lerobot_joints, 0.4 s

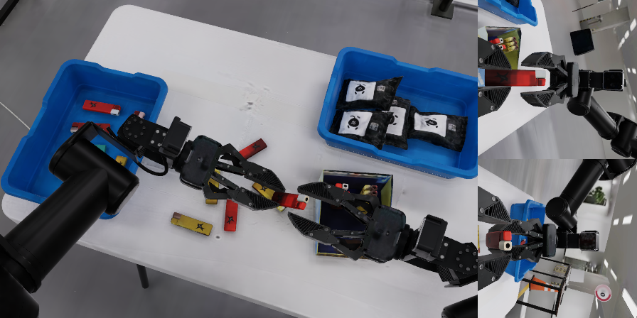R joints -22 -26 47 -75 -21 -26 47, 402 71 178, 9 99 -7, 97 -8 21, 42. L joints -24 36 -33 -63 26 -32 -77, 412 116 155, -3 -97 -24, -98 8 -20, 23. Camera 126 82 874, 42 14 -90, 31 -95 0
{"right_j1.pos": -22.2, "right_j2.pos": -26.5, "right_j3.pos": 46.7, "right_j4.pos": -75.2, "right_j5.pos": -21.1, "right_j6.pos": -25.6, "right_j7.pos": 47.4, "right_grip.pos": 39, "left_j1.pos": -23.6, "left_j2.pos": 36.3, "left_j3.pos": -33.1, "left_j4.pos": -63.1, "left_j5.pos": 26.3, "left_j6.pos": -31.5, "left_j7.pos": -77.0, "left_grip.pos": 21}

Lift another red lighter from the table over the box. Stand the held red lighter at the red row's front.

{"right_j1.pos": -22.2, "right_j2.pos": -26.5, "right_j3.pos": 46.4, "right_j4.pos": -74.9, "right_j5.pos": -21.1, "right_j6.pos": -25.6, "right_j7.pos": 47.6, "right_grip.pos": 11, "left_j1.pos": -23.6, "left_j2.pos": 36.2, "left_j3.pos": -33.2, "left_j4.pos": -63.1, "left_j5.pos": 26.2, "left_j6.pos": -31.6, "left_j7.pos": -77.0, "left_grip.pos": 11}
